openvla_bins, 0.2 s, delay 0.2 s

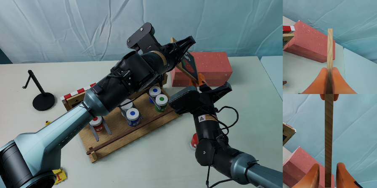R 161 -40 613, 0 -79 62, 71 -43 -55, 23. L 92 -111 583, 47 -31 83, 70 -44 -56, 7. Camera 746, 0 -60 -80

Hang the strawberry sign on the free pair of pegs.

128 140 119 128 128 128 61 128 128 128 128 128 128 0
